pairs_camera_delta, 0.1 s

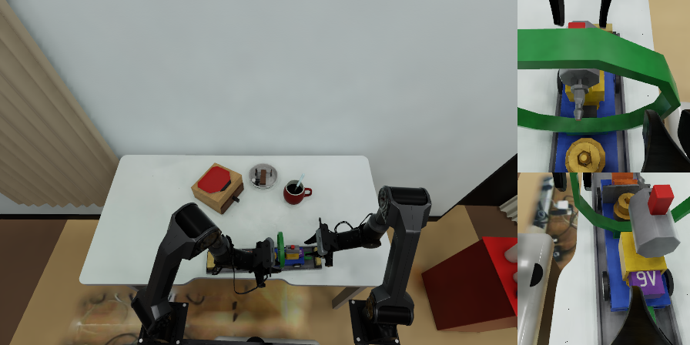R 178 271 991, -75 35 56, 1 -84 54, 38. L 62 322 944, 78 35 52, 2 82 -58, 18. Camera 1065, -1 -57 -82

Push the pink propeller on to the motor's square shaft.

R: position x=+0 y=+0 z=+0 rotation rx=+0.1 ry=+0.0 rz=-0.1 grip=+1 | L: position x=-5 y=+0 z=-11 rotation rx=+0.1 ry=+1.3 rz=+0.7 grip=+1
